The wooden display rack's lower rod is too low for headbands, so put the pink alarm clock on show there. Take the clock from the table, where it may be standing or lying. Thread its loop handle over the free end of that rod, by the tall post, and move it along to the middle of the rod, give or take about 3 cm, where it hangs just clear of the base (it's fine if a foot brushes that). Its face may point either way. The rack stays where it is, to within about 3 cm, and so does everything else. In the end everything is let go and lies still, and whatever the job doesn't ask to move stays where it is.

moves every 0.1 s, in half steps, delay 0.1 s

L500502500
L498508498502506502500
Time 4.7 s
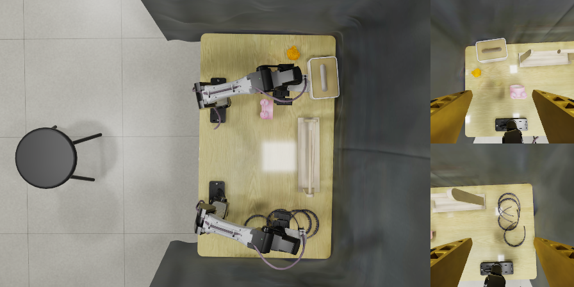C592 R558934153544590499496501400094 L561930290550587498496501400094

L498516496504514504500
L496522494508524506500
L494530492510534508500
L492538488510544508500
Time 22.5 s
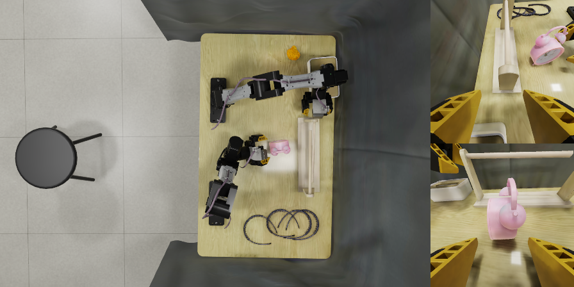C592 R547995228592537516514508401077 L593980261502565424400503500065

R528510509496496502500 L485508472504498506500
R520506511496496502500 L485502482504498506500
R518504511496496502500 L485502482504500506500
R520502511 L487502482
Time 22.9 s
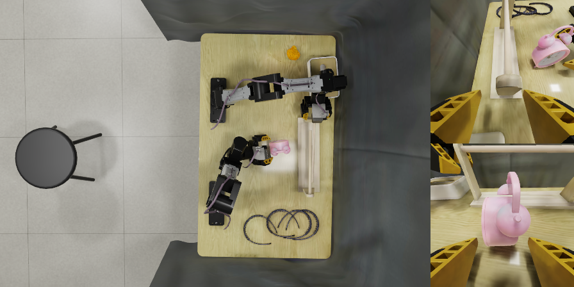C592 R550997229591537516514507401077 L593981259502565424400502499065

R524502509 L487506480
R524504509 L485510478
R522504511 L485508482504498504500
R516502510 L484502486504498504500
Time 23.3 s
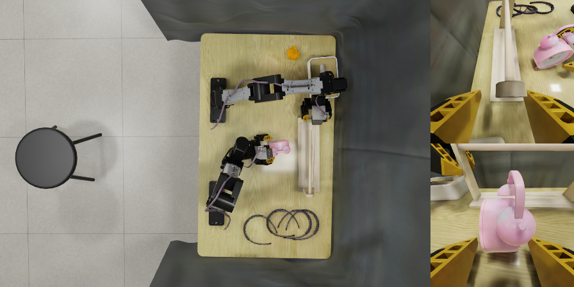C592 R552998229591537516514506401077 L593983257502565424400502499065

R512500508 L484496490504500504500
R510498506 L484494492
R510498506 L486494492
R508498506 L488496494
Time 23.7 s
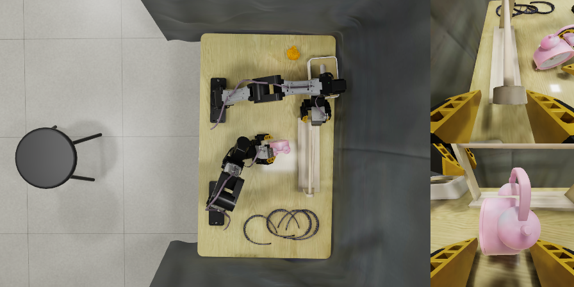C592 R552998229591538516515506401077 L592982256501565424400502500065

R508498506 L492500498
R506498504 L494504500
R504498504 L496504500
hold
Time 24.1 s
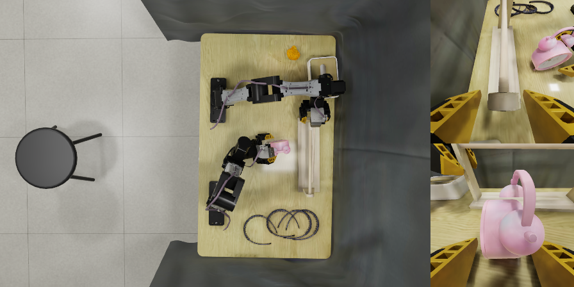C592 R553998230591538516515506401077 L591982256501566425400501499065

hold
hold
hold
hold
R500500498500500500460 L500500500500500500460
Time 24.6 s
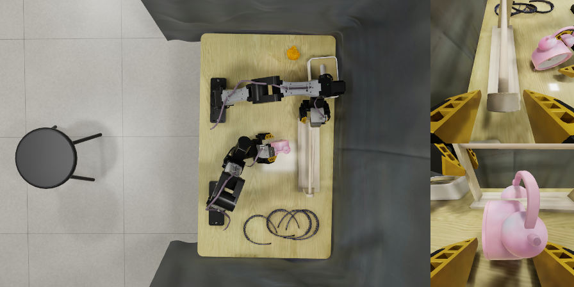C592 R553998230591538517516506401077 L591982256501566425400501499065

R500500498500500500460 L500500500500500500460
R500500498500500500474 L500500500500500500477
R500500498500500500484 L500500500500500500490
R500500498500500500483 L500500500500500500490
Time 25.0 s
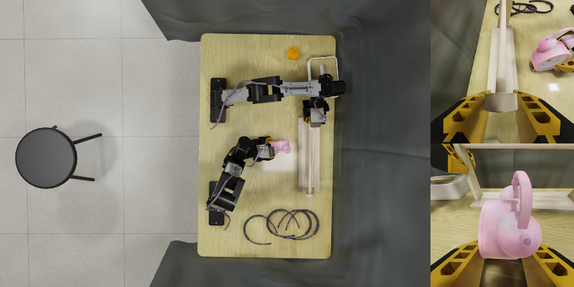C592 R553998230591538517516506401047 L591982256501566425400500499033

R500500498500500500483 L500500500500500500490
R500492498
R500484496
R507472480500502502490
R513460466502506502490
R524458447506508502490
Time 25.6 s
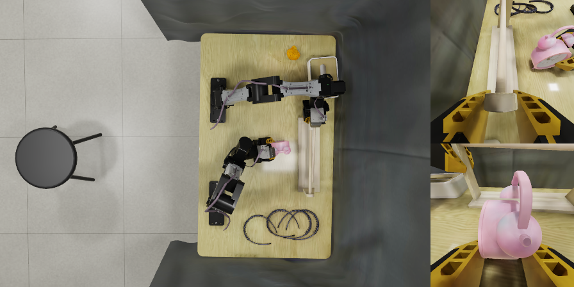C592 R555995227590540514514505401047 L591982256501566425400500499033

R526466431506510502490
R520484431502508502490
R516494430500506504490
R516496428500504506490
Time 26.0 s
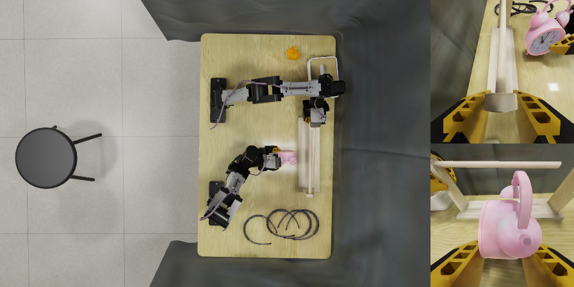C592 R560991217591541510507508401047 L591982256501566425400500499033

R518492426500506506490
R507496454
R503498466
R503502466500498504490
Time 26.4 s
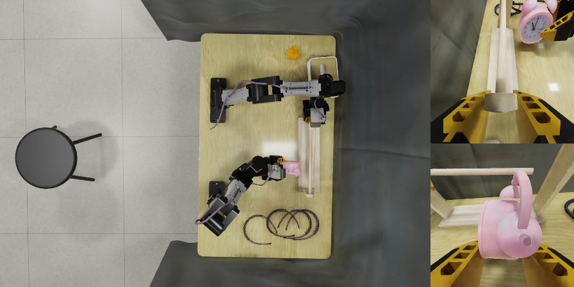C592 R563990208590543506503508400047 L591982256501566425400500499033

R505500460500502504490
R503500468
R501500474
R497502478500498502490
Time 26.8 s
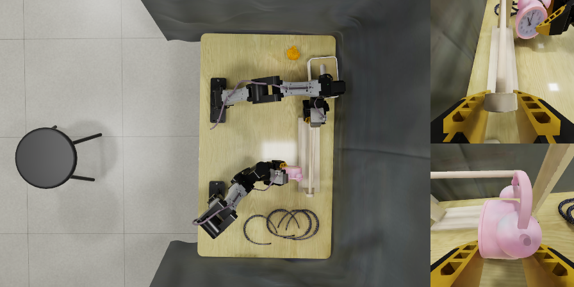C592 R566989202589545504500509400047 L591982256501566425400500499033

R497500480
R497502482500500502490
R497504480
R497502480
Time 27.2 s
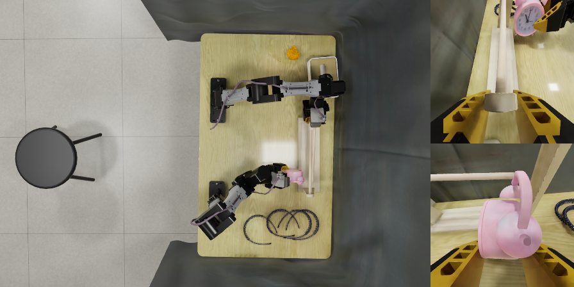C592 R567989199589545503499509400047 L591982256501566425400500499033

R494500486
R492502492
R490504496
R490504496
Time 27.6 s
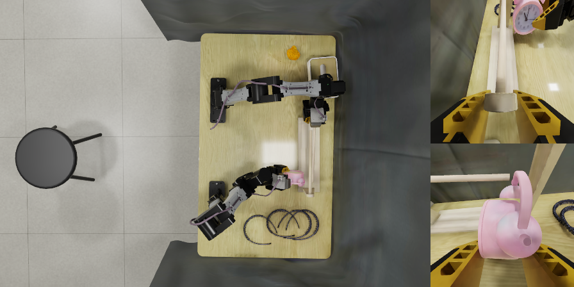C592 R567989198589545504499509400047 L591982256501566425400500499033

R490504496
R492504494
R494502496
hold
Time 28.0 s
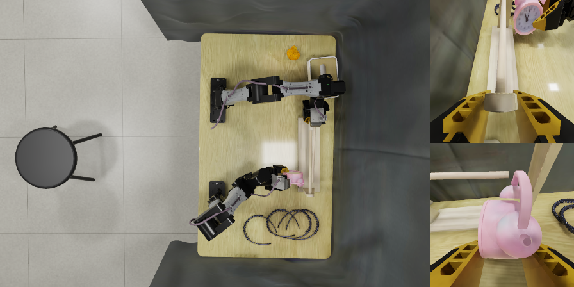C592 R566990197589546504500509400047 L591982256501566425400500499033

hold
hold
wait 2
R500504498500502506490
R500508494502502510490
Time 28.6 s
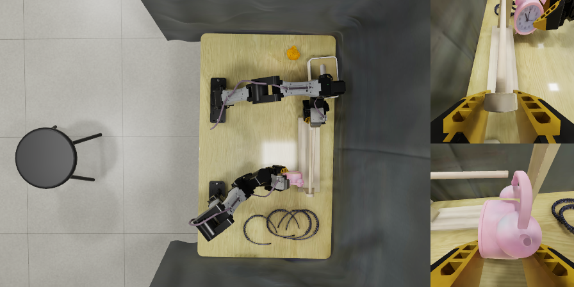C592 R566990197588547503500508400047 L591982256501566425400500499033

R508508490503504518490
R520502495509504520490
R538486507512502514490
R552476518514500508490
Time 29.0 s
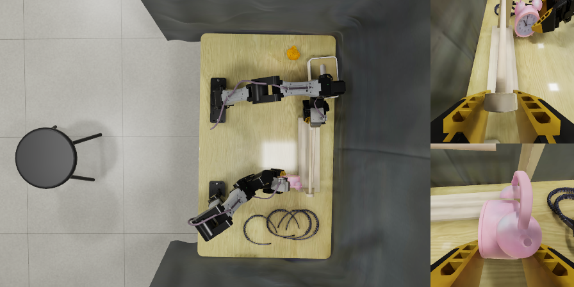C592 R565995193581559500496505400047 L591982256501566425400500499033

R553480520512498502490
R554488518508498500490
R554490516
R558488514
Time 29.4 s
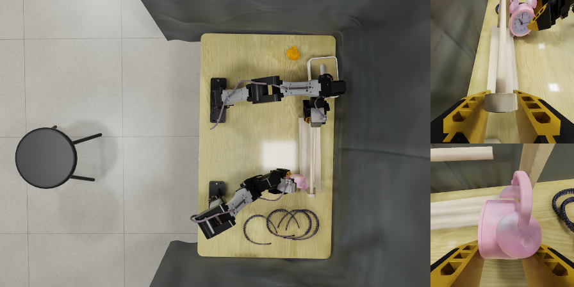C592 R572994194579561502496509400047 L592982257502567426400500497033

R548486513 L496500496
R548486511502500494490 L492500494
R548484511502500492490 L492500492498506498490
R548484511502500492490 L490502492498506500490
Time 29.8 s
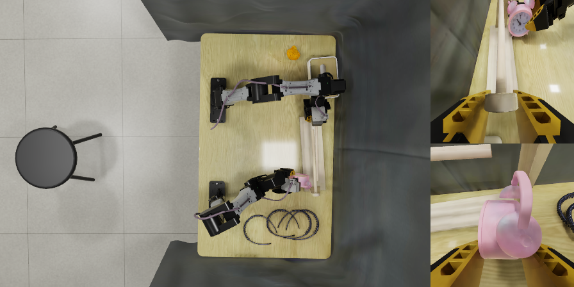C592 R575994194580560503497509400047 L593982257504567426400501496033

R546482511502500492490 L490502490498506500490
R548480511502502490490 L490502490498506500490
R548478513502502490490 L490502490498506500490
R546478513502502490490 L490504490
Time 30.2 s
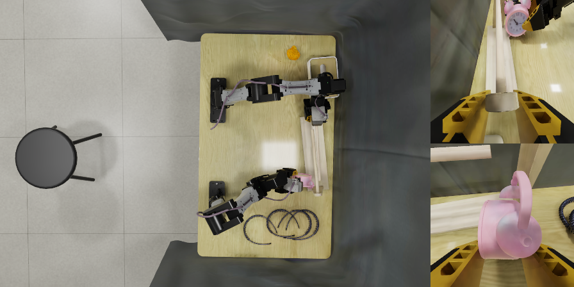C592 R577994194581559502497508400047 L593982257504567426400503497034

R544476513502502488490 L490504490
R544476513504502488490 L490504490
R542476513504502490490 L492506490
R538476513504500492490 L492506490498502506490
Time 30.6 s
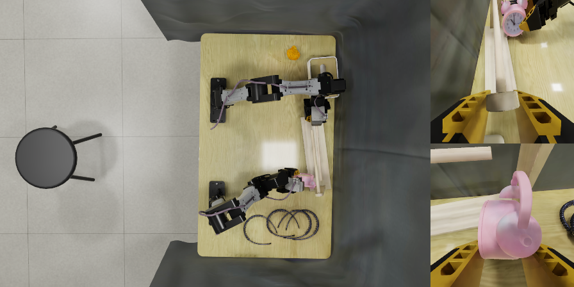C592 R579994194582557502497507400047 L593982257504567426400503498034

R536476513504500492490 L492506490498502506490
R536476515504500492490 L492506492
R534478515506500492490 L494506492
R534478515506500492490 L494506492
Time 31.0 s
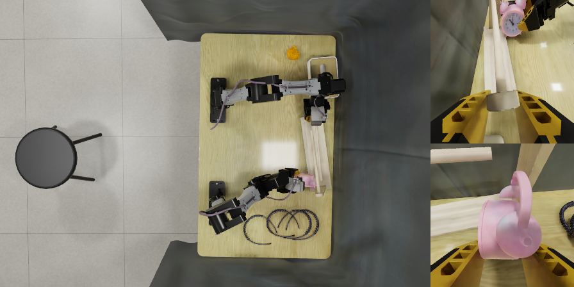C592 R579994194582557501497507400047 L592982257503567426400503498034

R534478515506500492490 L496506492
R534478515506500492490 L496506492
R534476515506500492490 L496506492
R534478515506502492490 L496506492
R534478515506502492490 L496506492
R534478515506500492490 L496506492
R534478515506500492490 L498506494
R532478515506500492490 L498506494
R532478515506500492490 L498506494
R532478515506500492490 L498506494
R532478517506500492490 L498506494
R532478517506500492490 L498506494
R532478517506500492490 L498506496
R532478517506500492490 L498506494
R532478517506500492490 L498506496
R500500500500500500490 L498506496
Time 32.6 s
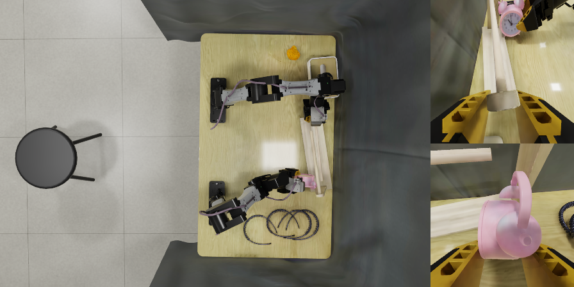C592 R579994194582557501496507400047 L592982257503567426400503499034

L498506496
L498506496
R504498502 L500506496
R504498504 L500506498
R504498504 L500506498
R500496504 L500506500
R496494506 L500506500
R486486508502500496490 L500504500
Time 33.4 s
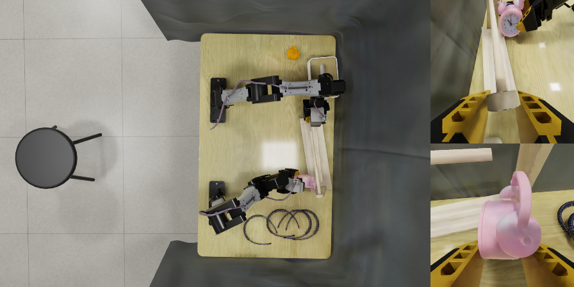C592 R579994193582557500496506400047 L591982256502566425400502499034

R476482511502500494490 L500504500
R468478513502502488490 L502504502500502502490
R465478517502504486490 L506504510502504500490
R474484509502506486490 L512502514
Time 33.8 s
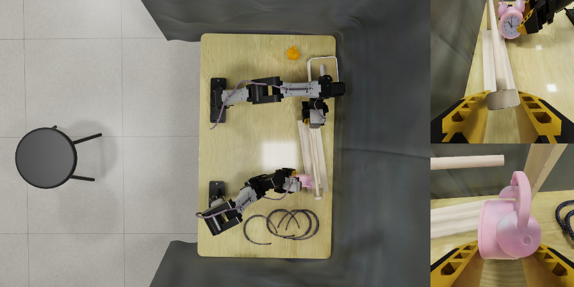C592 R574991196585553503499507400047 L588982253495564423400496502034

R478486501500508488490 L521500521506502490490
R478490497500510490490 L523498525508502492490
R478488497500510488490 L523500525508502492490
R480486497500510488490 L525500525508500492490
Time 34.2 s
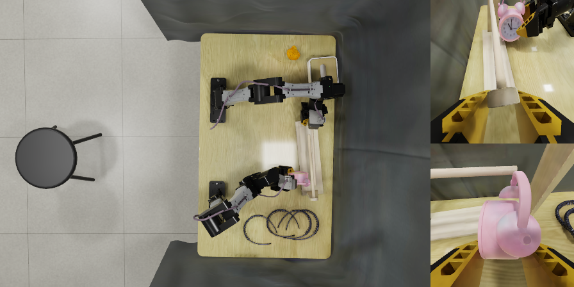C592 R572990197587550502498508400047 L588982253493563422400496506034

R484490494500508492490 L521500525508498492490
R484492496500508492490 L519498525508502492490
R482490497500508490490 L519498525508506494490
R484492498500508492490 L519500525508504494490
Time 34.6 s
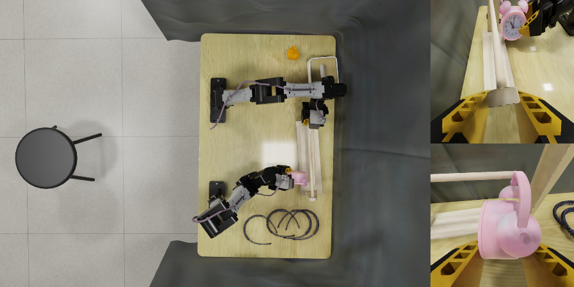C592 R570989198588547502498508400047 L589982253491563423400496509034

R490494492500508494490 L513500524508504494490
R494494492500508496490 L509498522508506496490
R494496492500506496490 L509498522508508496490
R494496494500506496490 L509498522508506496490
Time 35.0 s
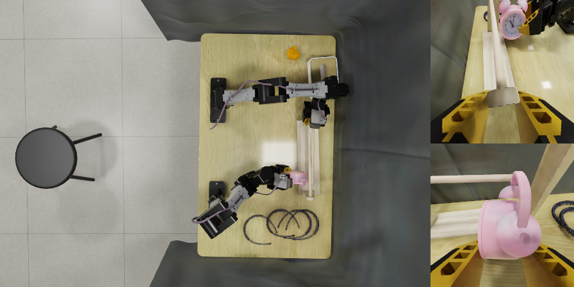C592 R569989198589545500497507400047 L589982253487563423401495513034

R494496494 L509500520508504496490
R496496496 L509500520508502496490
R498498496 L509498520508500496490
L509498520508498496490
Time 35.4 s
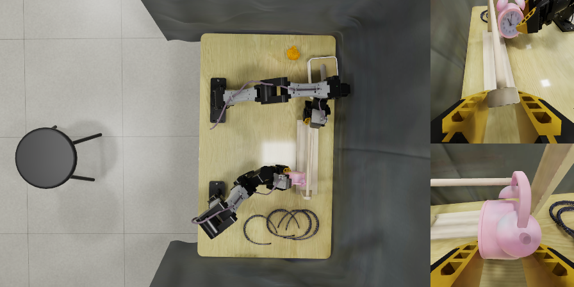C592 R568988197590544498494507400047 L589982253485563424401496516034

L509498520508498498490
L507498518508498498490
L506498514506498498490
L504498510
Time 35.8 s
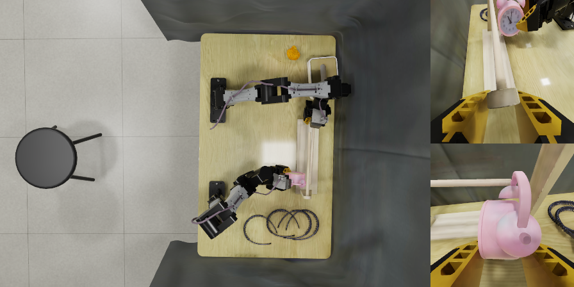C592 R568988197590544498494507400047 L590982254485564425401496517034

L504498510
L502498510
L502498508
L502498506
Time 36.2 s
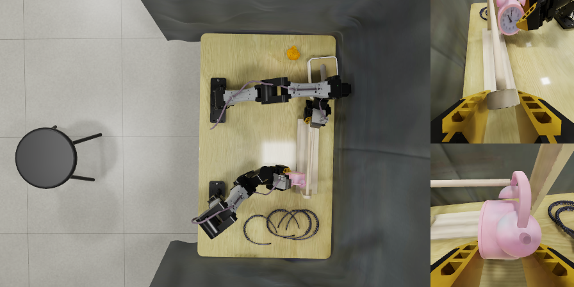C592 R568988197590544498494508400047 L590982255485565425401496517034

L502498506
L502498504
hold
hold
hold
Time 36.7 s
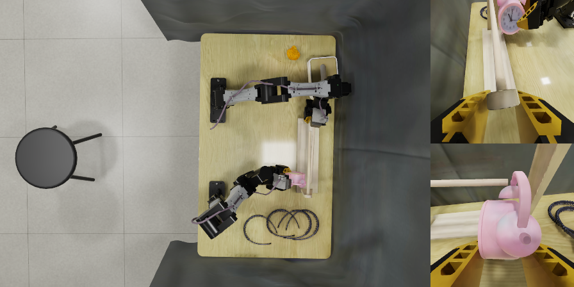C592 R568988197590544498494508400047 L590982255485565425401496516034

hold
R498504498502498506490
R498508494502498510490
R498514490506498516490
R504512488509498518490
R520504493510498516490
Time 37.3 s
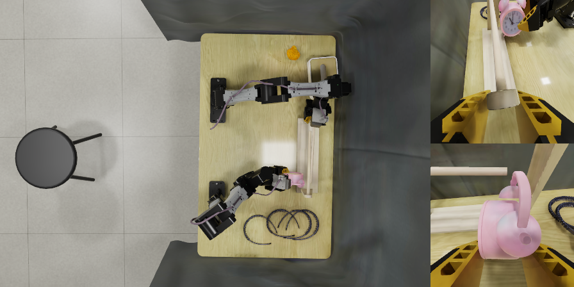C592 R566993195585552498494506400047 L590982255485565425401496516034

R534494503510498512490
R548482511510496504490
R552482514508496500490
R552484512506498498490 L496500496
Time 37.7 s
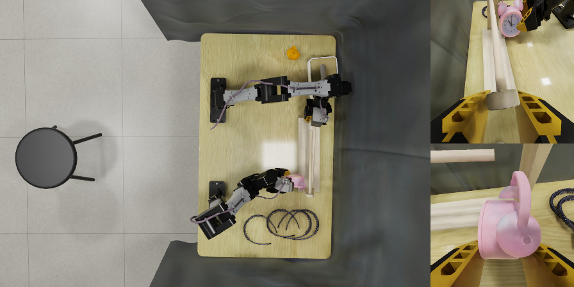C592 R569994194582557500494509401047 L591982256487565425401496513034

R554484510 L492498492
R554482508 L490498492500506500490
R554482506 L488500488500508500490
R548480503500500494490 L486500486498510498490
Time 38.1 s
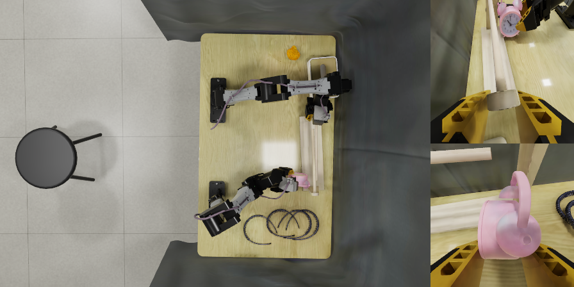C592 R573994195582558501494510401047 L592982258489566425401496510034

R546480503500500492490 L486500486498510498490
R546478505500500492490 L486500486498510498490
R548478505500500490490 L488500486498510500490
R544478505502500492490 L490502486498508500490
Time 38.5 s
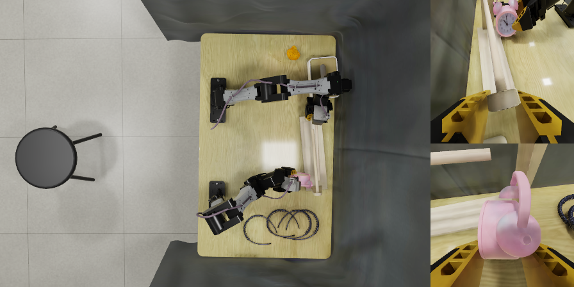C592 R576994195583556500494509401047 L591982258487566426401496514035

R542478507502500492490 L496502488
R542476509502498490490 L500502490
R538476511502498492490 L502502494
R534476511502498494490 L504502494
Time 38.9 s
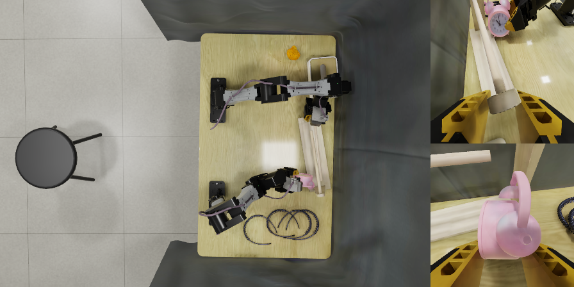C592 R578994194584555499494509401047 L590982257486566427401497516034

R532476511502498494490 L504502496
R532476511502498494490 L504502496
R530476511502498494490 L504502496
R530476511502498494490 L504502496
R526478511504498494490 L504502496
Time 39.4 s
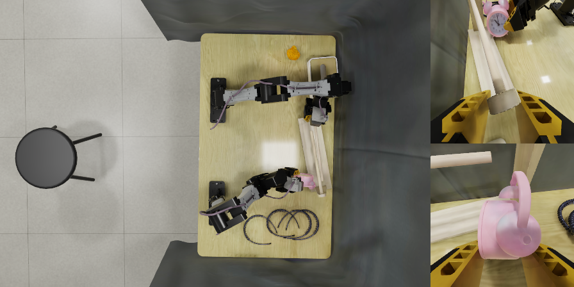C592 R579993195584554499494508401047 L590982257486566427401497516034

R518482509504498494490 L502502496
R510490506
R496508498 L508500508
R490516492496500506490 L514500516500492498490
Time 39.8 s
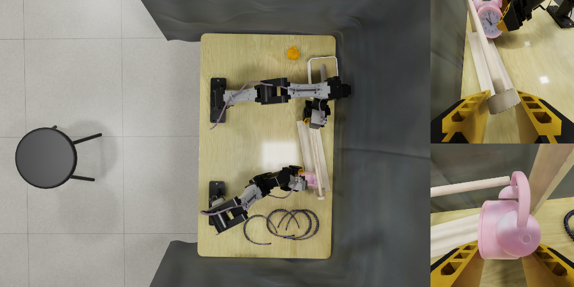C592 R583989197586551502496512401047 L589982254483565426402495518034

R490514492496502506490 L514500516500494498490
R490512492 L510500512
R492510494 L510500512
R494506496 L510500512
